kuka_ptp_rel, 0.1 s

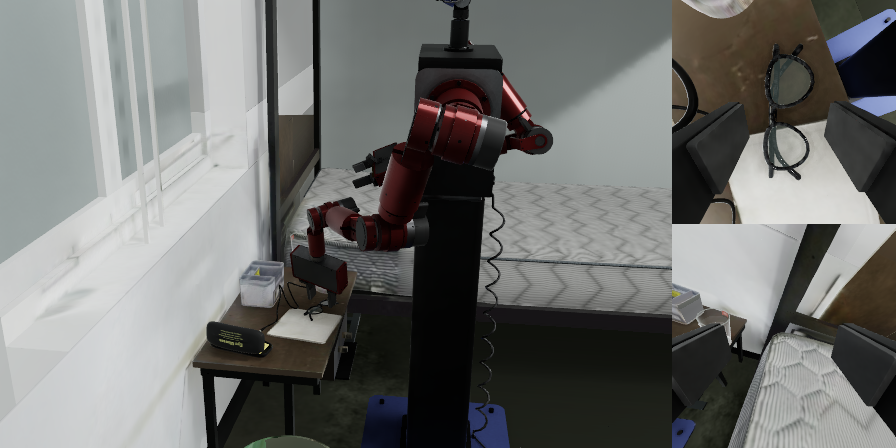R joints 51 -93 78 116 -51 -15 -155, 282 -433 269, 92 -1 -40, 12 -95 30, 78. L joints -104 -114 152 -53 -11 64 53, 331 2 46, -1 -33 -94, -91 39 -12, 56. Camera 47 1768 913, 13 -93 -34, -99 -14 0

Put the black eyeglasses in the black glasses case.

R: GRIP(77.7)
L: PTP_REL {A1 0.27, A2 -1.15, A3 -1.44, A4 2.10, A5 0.91, A6 -1.22, A7 0.89}
L: GRIP(55.5)
